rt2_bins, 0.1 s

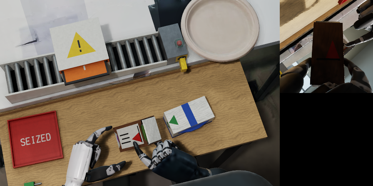R 346 26 61, 84 49 -22, -28 74 61, 50, tips -16 77 179, -17 144 189, -23 86 125, -40 84 125, -57 84 117. L 347 94 61, 23 -97 -9, 92 19 35, 82, tips 21 75 170, 20 174 173, 26 105 118, 46 107 114, 62 108 107. Camera 123 74 1121, 31 -5 -95, -17 -99 0

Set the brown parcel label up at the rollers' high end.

0 126 129 128 127 124 128 255 128 128 128 128 128 128 128 128 128 128 128 128 128 128 128 128 128 128 128 128 128 22 128 128 128 128 128 128 128 128 128 128 128 128 128 128 128
